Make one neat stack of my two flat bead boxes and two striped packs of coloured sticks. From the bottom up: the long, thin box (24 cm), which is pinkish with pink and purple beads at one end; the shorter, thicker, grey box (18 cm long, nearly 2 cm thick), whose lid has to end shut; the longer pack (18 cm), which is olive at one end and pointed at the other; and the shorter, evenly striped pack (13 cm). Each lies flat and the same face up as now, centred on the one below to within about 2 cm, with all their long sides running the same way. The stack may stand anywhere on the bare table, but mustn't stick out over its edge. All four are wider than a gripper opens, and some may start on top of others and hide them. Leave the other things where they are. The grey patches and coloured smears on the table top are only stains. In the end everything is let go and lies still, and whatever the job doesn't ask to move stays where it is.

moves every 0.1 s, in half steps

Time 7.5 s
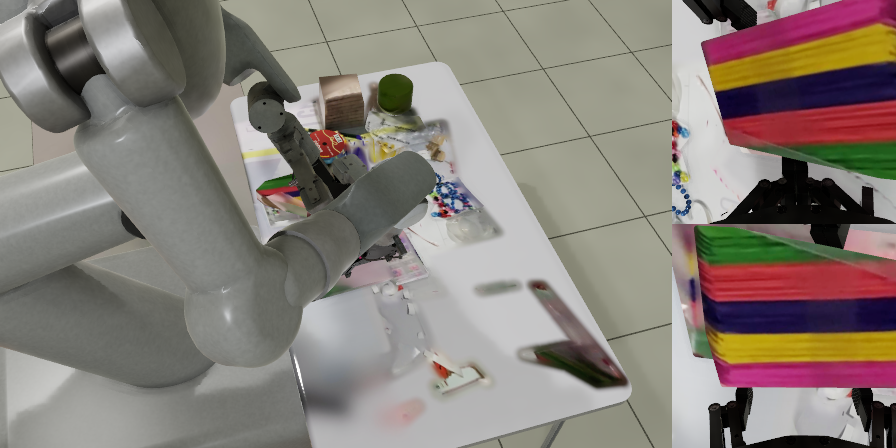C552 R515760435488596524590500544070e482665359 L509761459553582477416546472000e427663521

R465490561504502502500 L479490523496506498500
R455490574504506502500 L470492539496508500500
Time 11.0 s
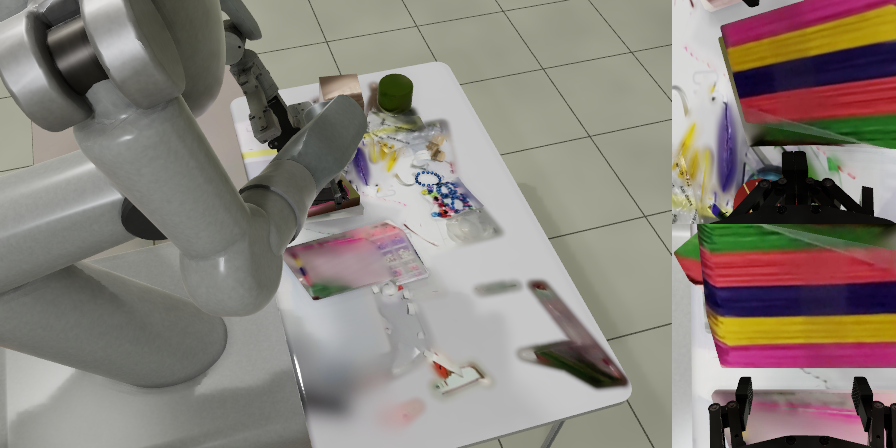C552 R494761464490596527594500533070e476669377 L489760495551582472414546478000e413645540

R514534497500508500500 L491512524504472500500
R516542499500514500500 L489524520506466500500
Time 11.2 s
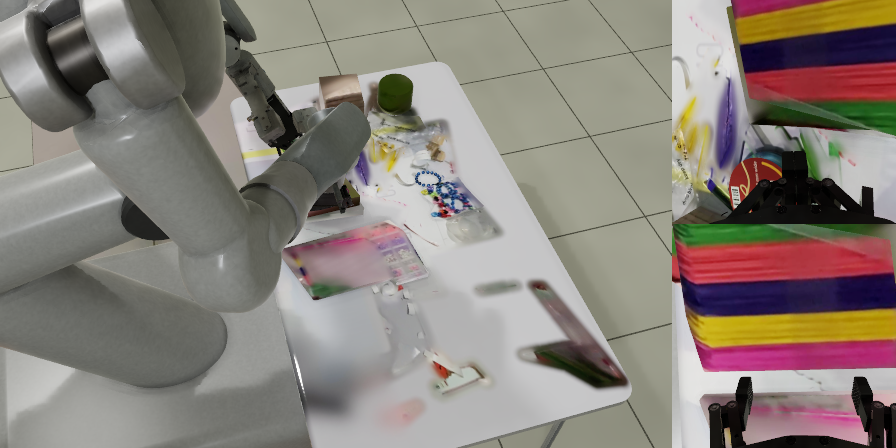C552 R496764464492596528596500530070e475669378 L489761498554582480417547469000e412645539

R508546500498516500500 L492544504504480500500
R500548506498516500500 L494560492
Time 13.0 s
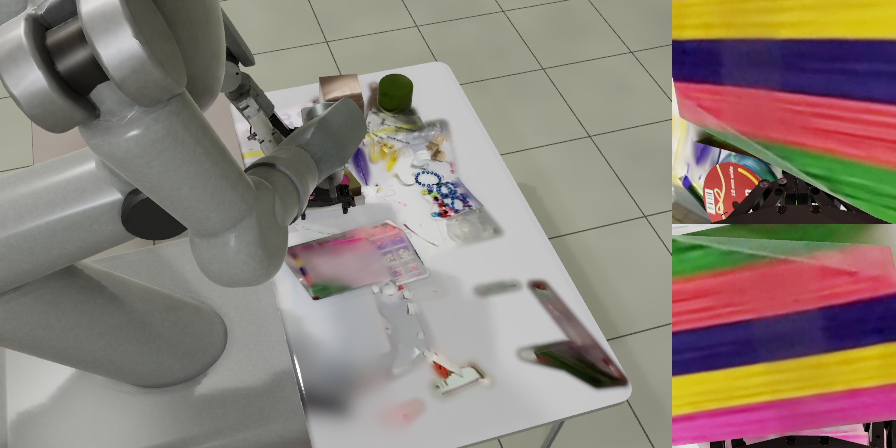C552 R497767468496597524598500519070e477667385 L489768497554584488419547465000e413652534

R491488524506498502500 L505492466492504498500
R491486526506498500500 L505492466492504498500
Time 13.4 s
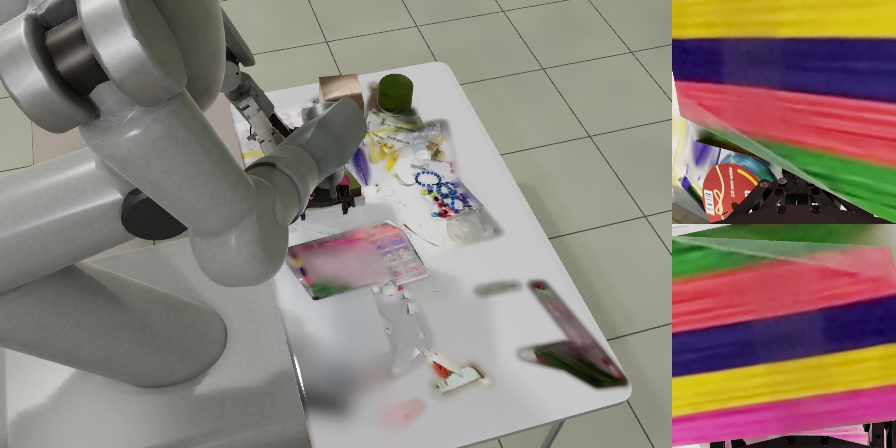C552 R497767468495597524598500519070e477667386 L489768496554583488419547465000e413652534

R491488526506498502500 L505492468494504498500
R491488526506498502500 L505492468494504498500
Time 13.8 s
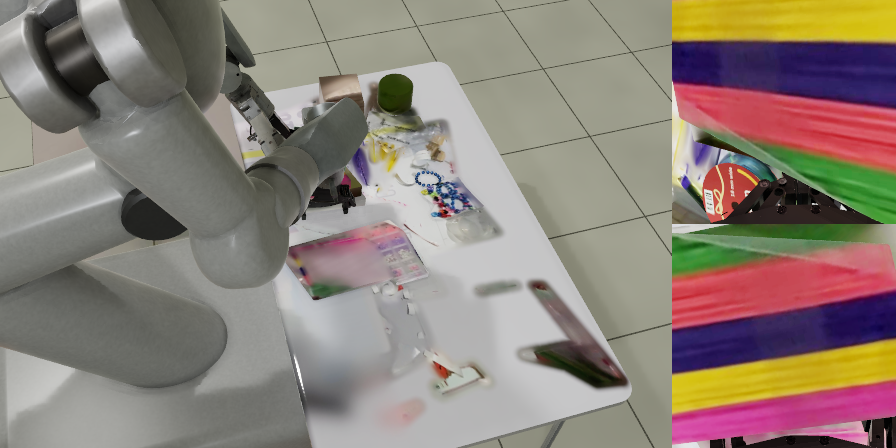C552 R497767468495597524598500519070e477667385 L489768496553584489419547465000e413652534

R517490477506498502500 L532490419492502496500
R526490465506496502500 L540490406492502496500
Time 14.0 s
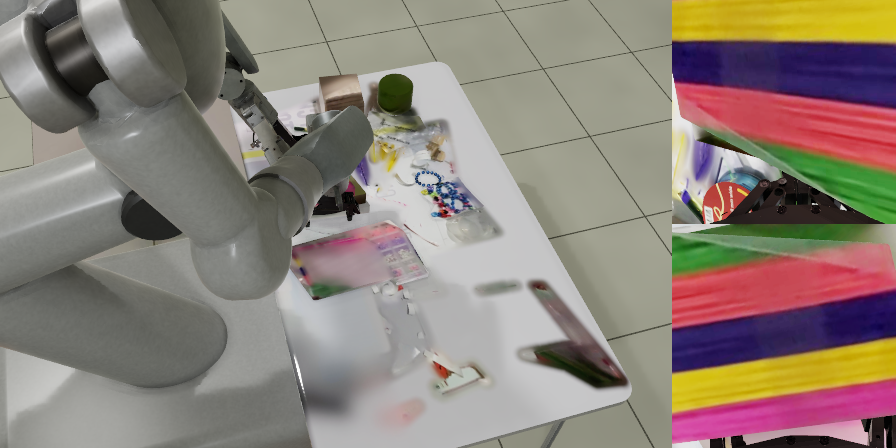C552 R500767462495597524598500520070e478667380 L491768490554584489419547464000e414654532

R519490479 L533488421492502496500
R519488481506498500500 L533488423492502498500
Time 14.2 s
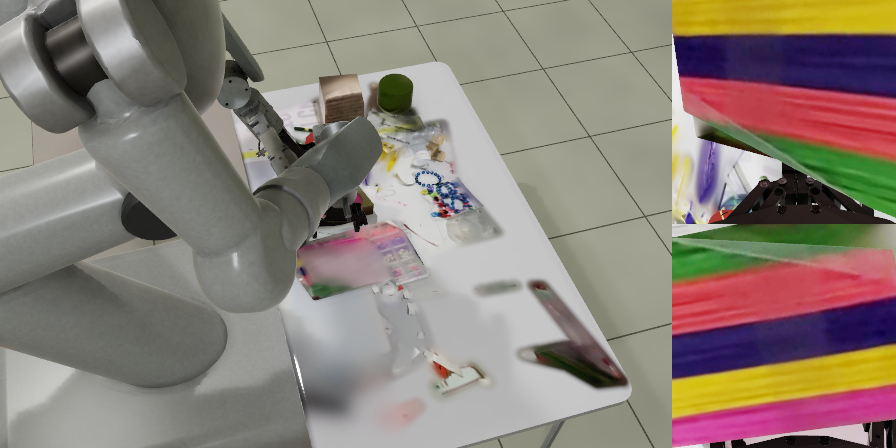C552 R502767457495597524598500520070e480667376 L494768486554584489419547464000e416657529

R521488473506496500500 L536488415494502498500
R525492467504496500500 L540486410492502496500
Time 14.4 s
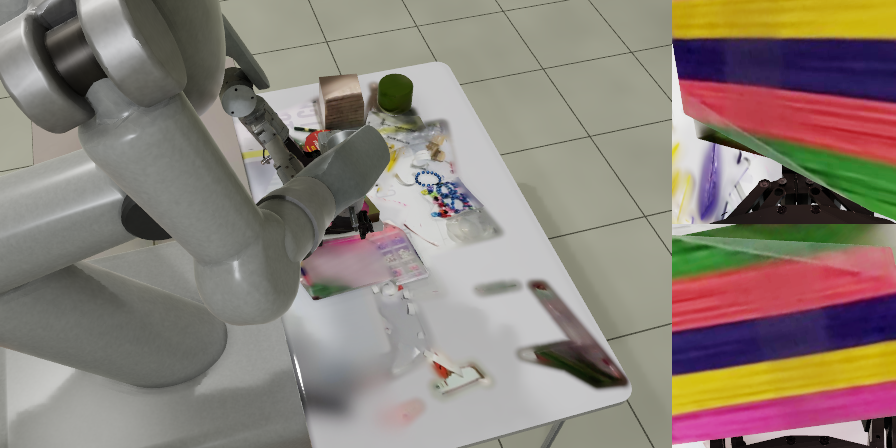C552 R505767453495597524598500520070e481667373 L496768482554584489420547464000e417658527

R525490467506496502500 L540486410492502496500
R528488465508496502500 L542488408494502498500
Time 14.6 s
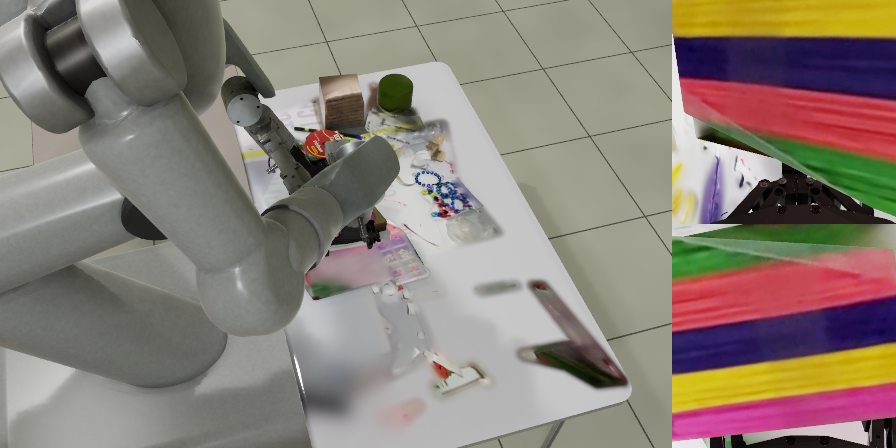C552 R509767447494597524598500522070e482666368 L500768475554584489420547463000e420661523

R525490467506498500500 L540486410494502498500
R525494469 L540488410494502496500
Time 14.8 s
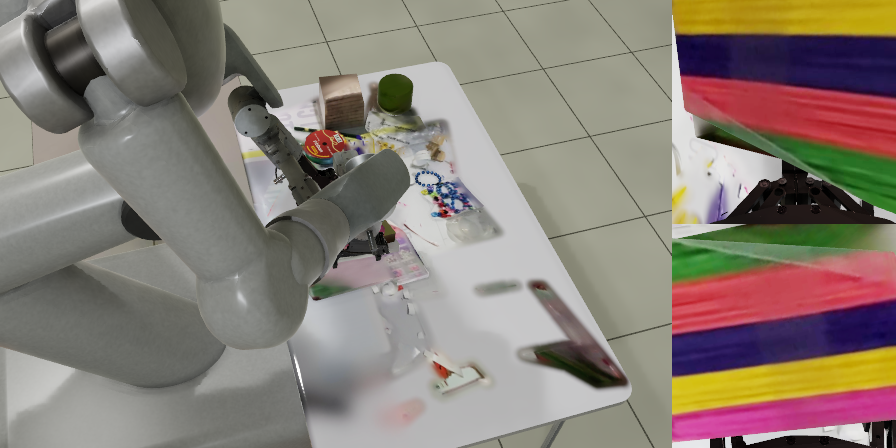C552 R512768441495597524598500522070e483665363 L503768469554584490420547462000e423664519

R525496467506496502500 L540494410492502496500
R515496485506496502500 L529492427492502496500
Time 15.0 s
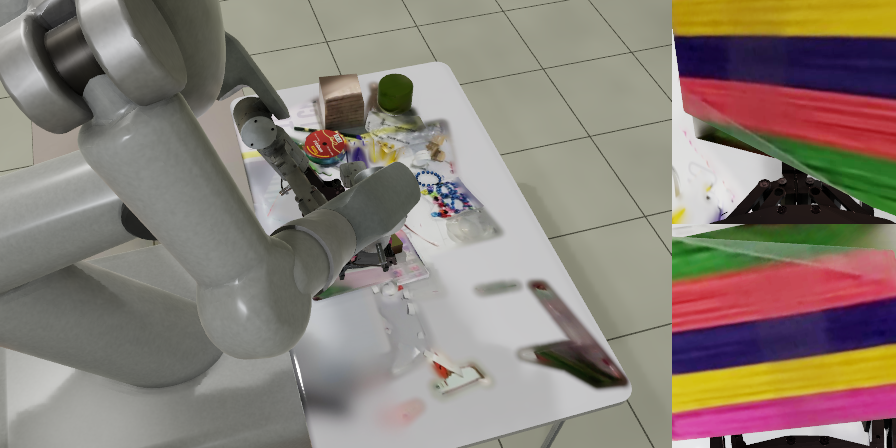C552 R514768436494597524597500523070e484664361 L505769464554584490420547462000e425666516

R508496500506498500500 L523490443494502496500
R504496504506498500500 L520492447494502498500
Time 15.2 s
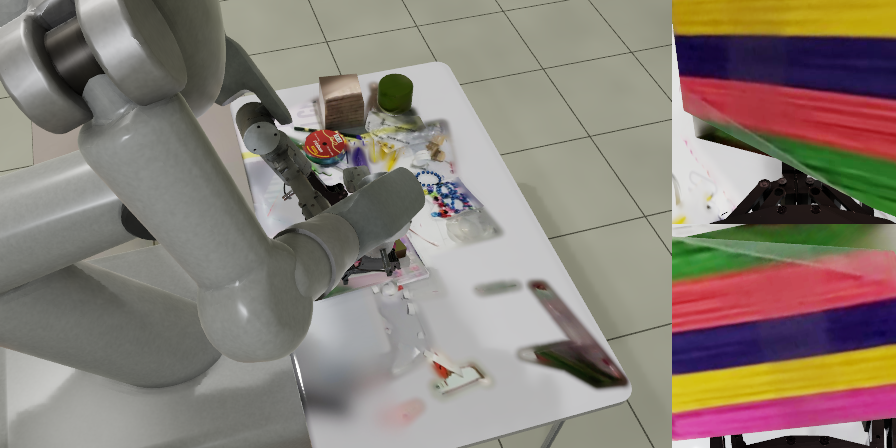C552 R516768434494597524597500523070e485664359 L507769462554584490421547461000e426667514

R502500508506498502500 L518494451494504498500
R495504518506498502500 L512498460494504496500
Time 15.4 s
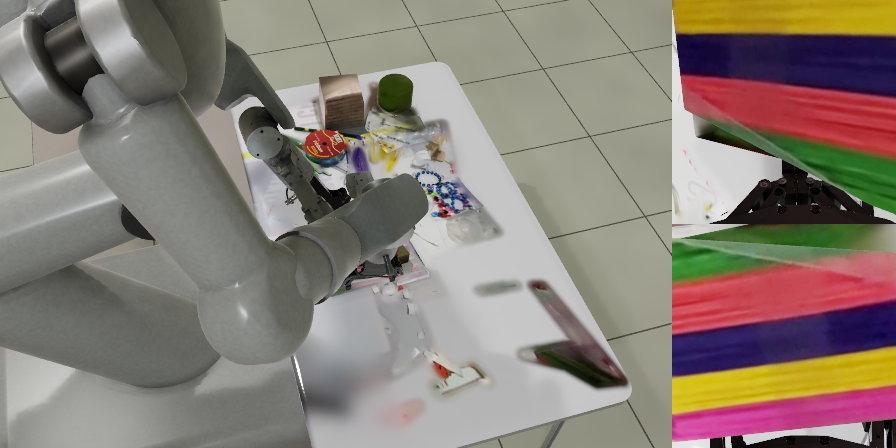C552 R517769432494597524597500523070e485663359 L508770460554584490421547461000e427668511

R493502526506498502500 L509498468494504496500
R491500528506498502500 L507496470494504498500
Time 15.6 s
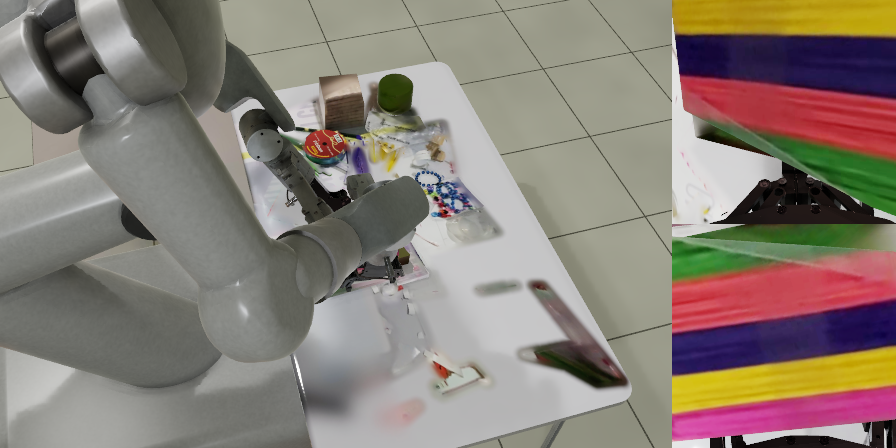C552 R517770432494597524597500523070e485664359 L508771460554583490421547462000e427668511

R493500516506498500500 L503496480494504498500
R498500506506498500500 L503498488494504498500
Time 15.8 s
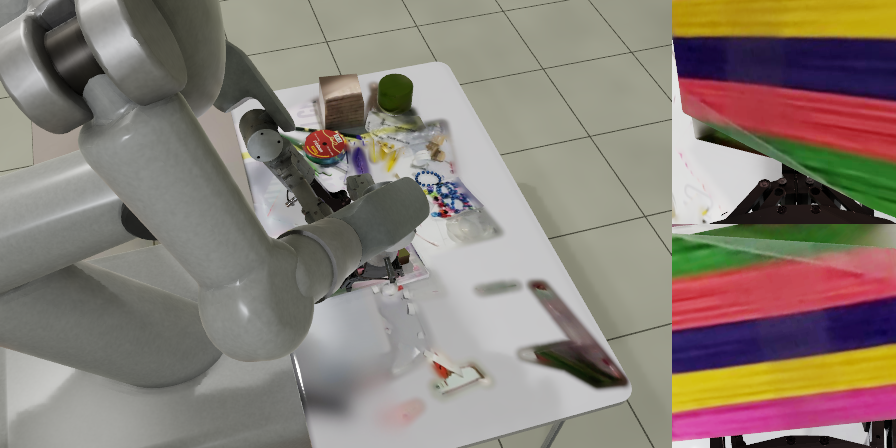C552 R517771432494597524597500523070e485664360 L508771460554583490420547462000e428668511

R496498506 L503496488494502498500
R498498500 L500498496
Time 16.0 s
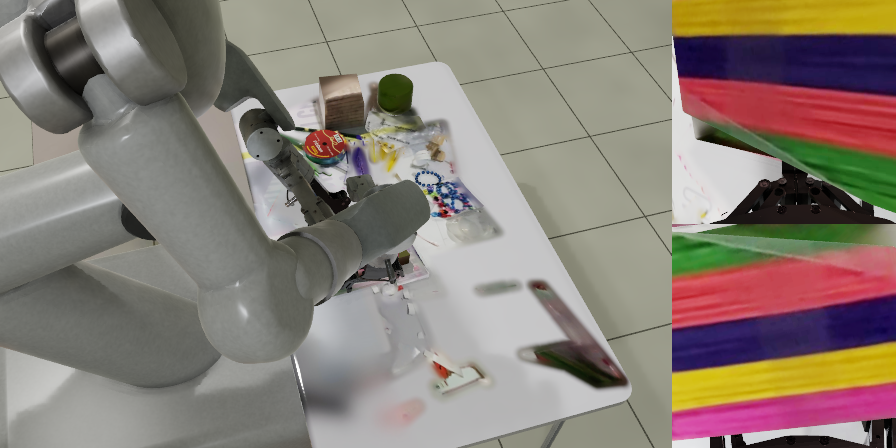C552 R517771432494596526597500524070e485663359 L508771459554583488420547461000e427668511

R500498494 L498498504
R500500492 L498498506
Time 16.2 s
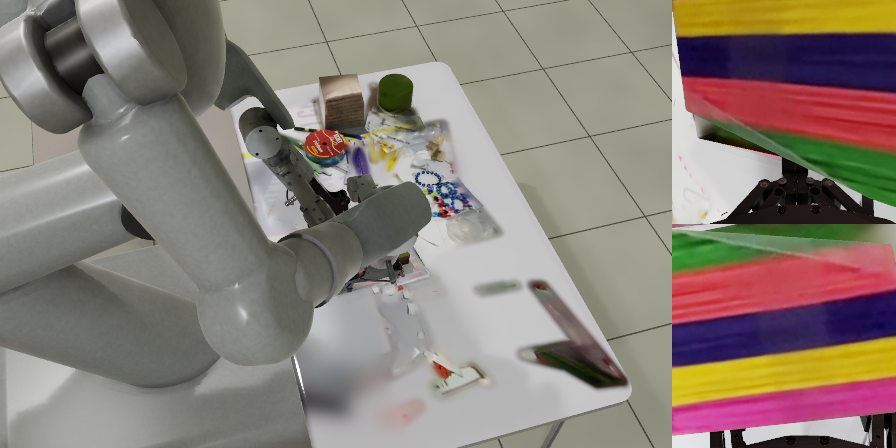C552 R517770431494596526597500524070e485663358 L508771460555583487420547461000e427667512

R501492488 L498490510
R501480486 L495480514
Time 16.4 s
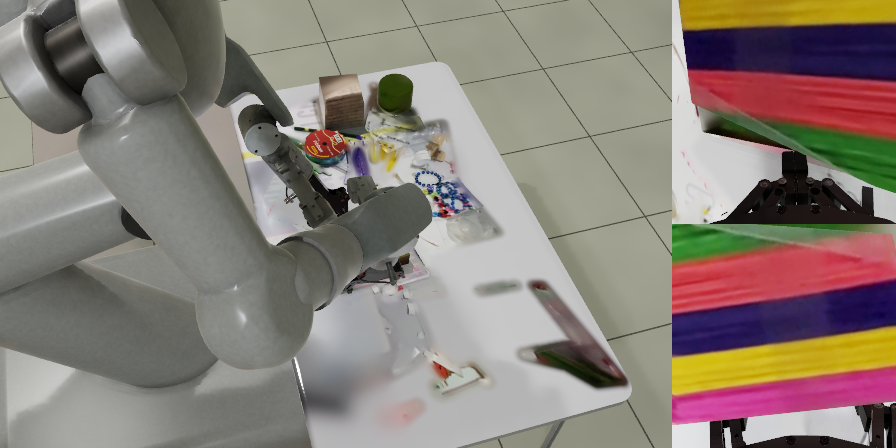C552 R518769430494596527597500524070e485663357 L507769461555582487421547461000e426667513

R503486488 L496486510
R500498494 L498496504
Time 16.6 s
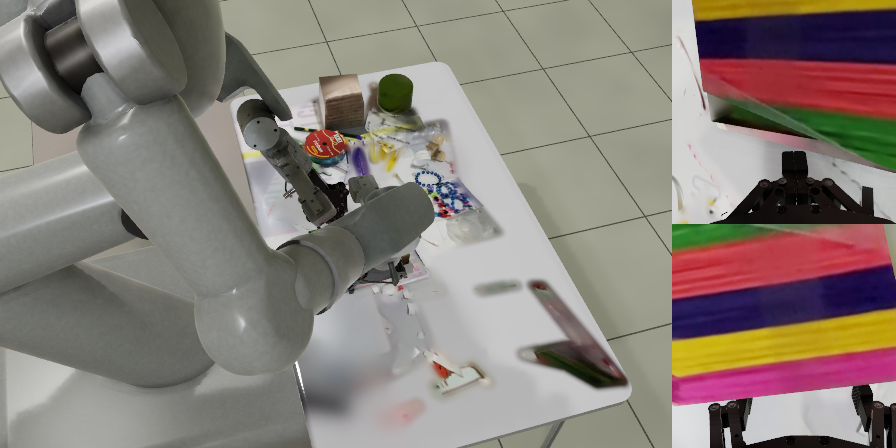C552 R518768429494596527597500524070e485662355 L507768462555582487421547461000e426666515

hold
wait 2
R500488490 L498488510500500500514
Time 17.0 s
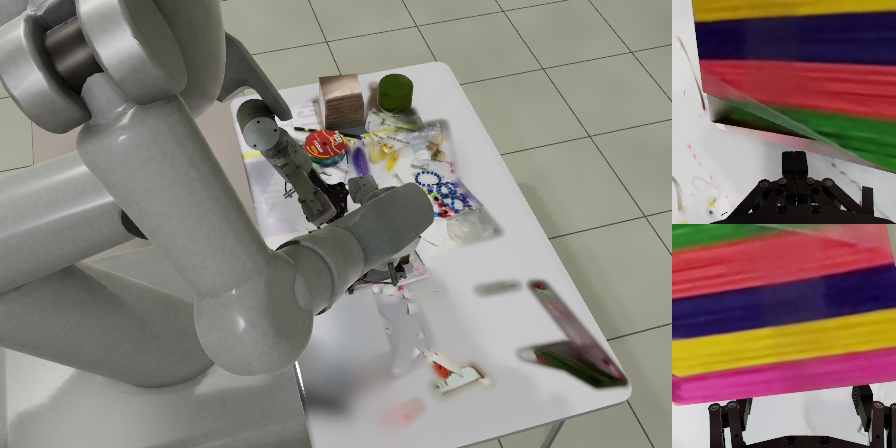C552 R518767429494596527597500524070e485662354 L507768462555582487421547461001e425666515

R505476480 L493476520500500500506
R512454464 L488454536500500500540
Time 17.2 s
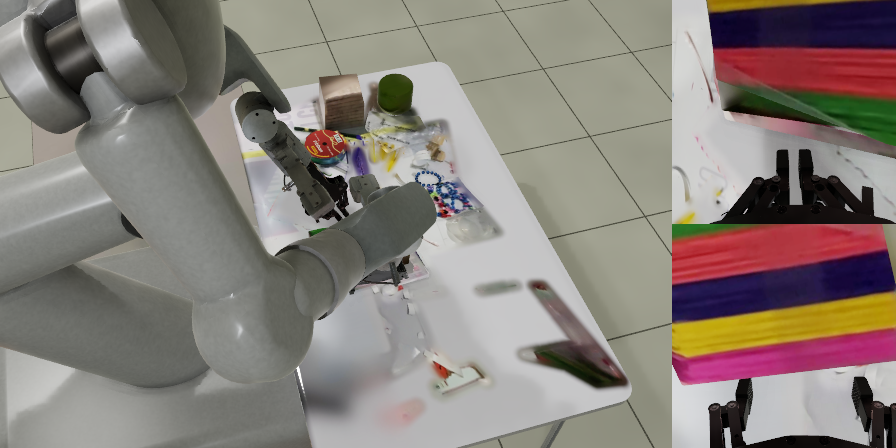C552 R518764426493596527597500524070e485661351 L506764464555582487420547461011e424664519

R510438456 L486438541500500500540
R512426454 L486426545500500498540
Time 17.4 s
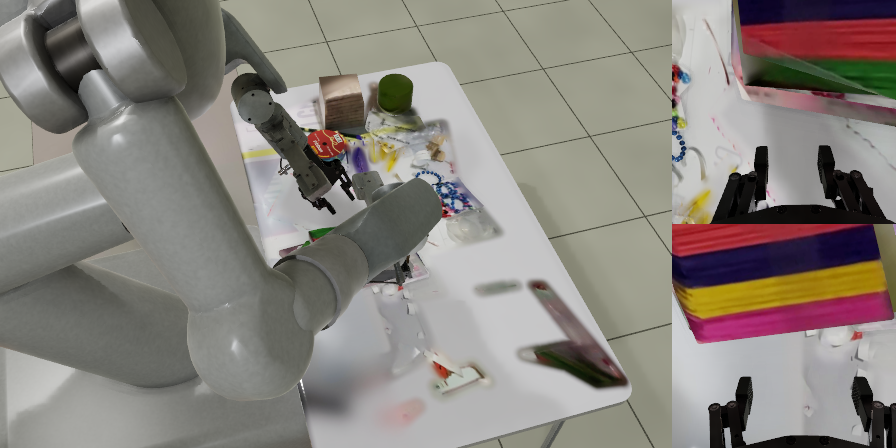C552 R519757422493596527597500524070e485658345 L505758468555582487421547461041e421660524

R510422454 L484422543500500498534
R508428460 L484428539500502500521
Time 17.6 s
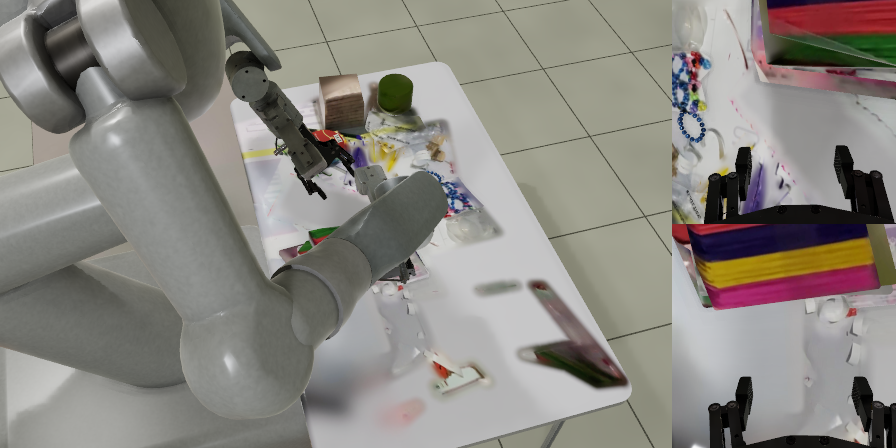C552 R520751419493596527597500524070e486655340 L504752471555582486421547461058e419657529

R508434464 L487434533500502500510
R505462480 L495462520
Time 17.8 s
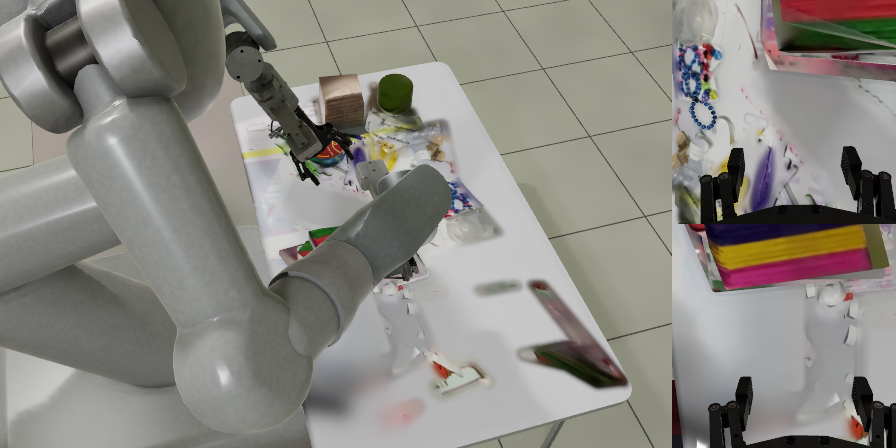C552 R520744415493596527597500524070e486652334 L502744475555582486420546461068e417652534

R504488492 L502488508
hold
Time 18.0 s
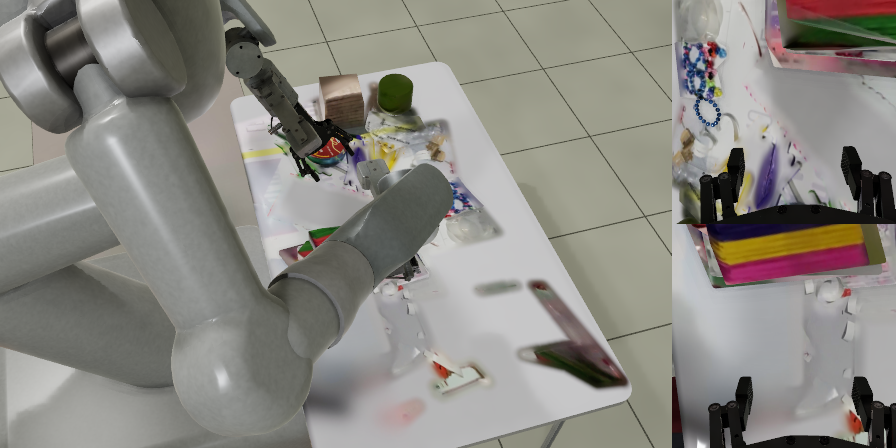C552 R520743414493596527597500524070e486651334 L502743476555582486420547462068e416652534

hold
hold
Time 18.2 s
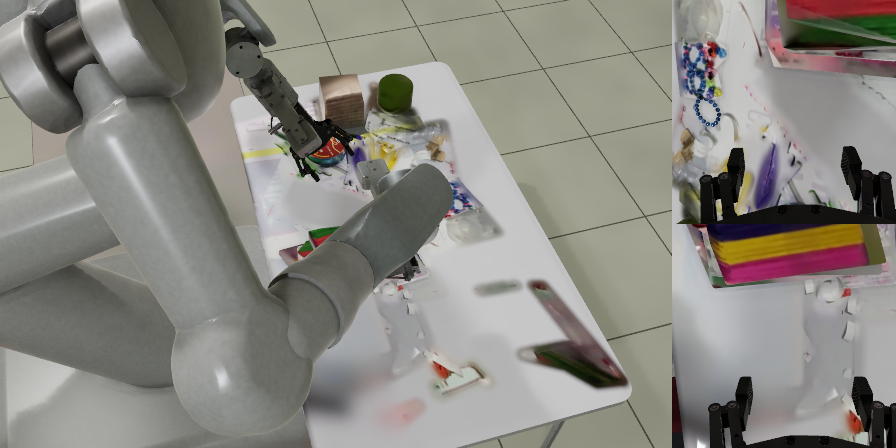C552 R520743414493596527597500524070e486651334 L502744476555582486420547462068e416652535

hold
hold
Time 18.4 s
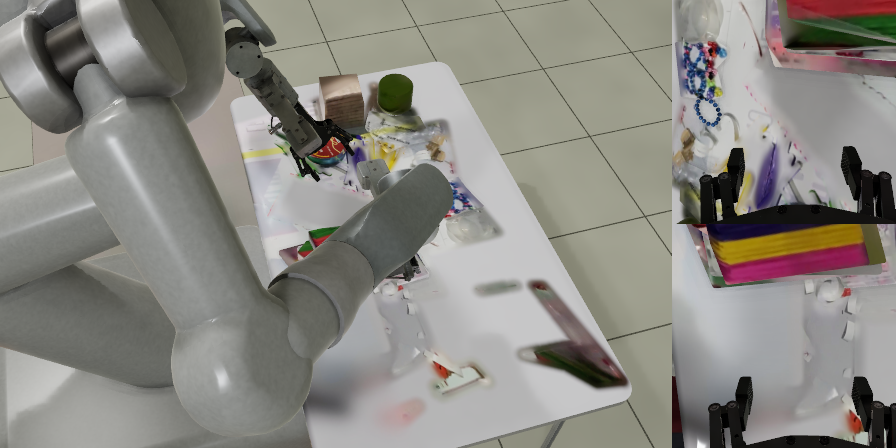C552 R520743414493596527597500524070e486651334 L502743476555582486420547462068e416652535

hold
hold
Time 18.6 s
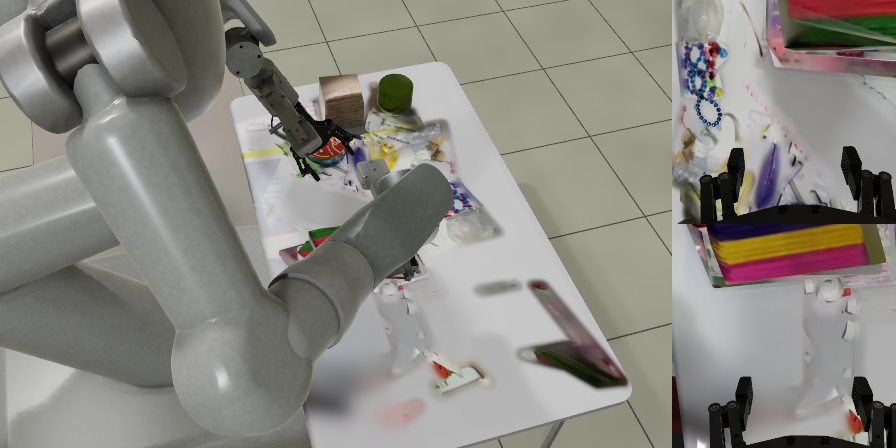C552 R520743414493596527597500524070e486651334 L502743476555582486420547462068e416652535

hold
hold
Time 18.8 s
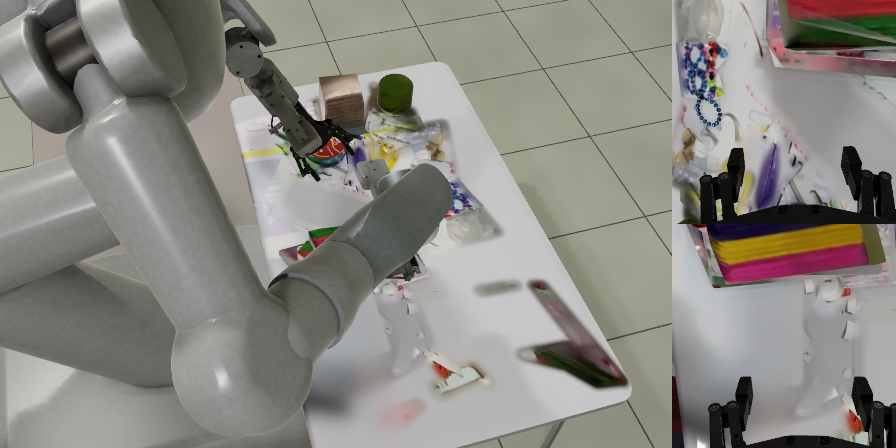C552 R520743414493596527597500524070e486651334 L502743476555582486420547462068e416652535

hold
hold
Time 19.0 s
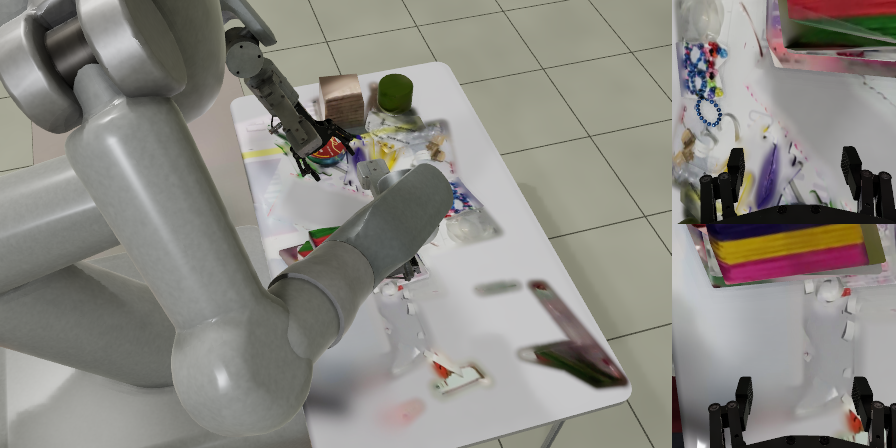C552 R520743414493596527597500524070e486651334 L502743476555582486420547462068e416652535

done
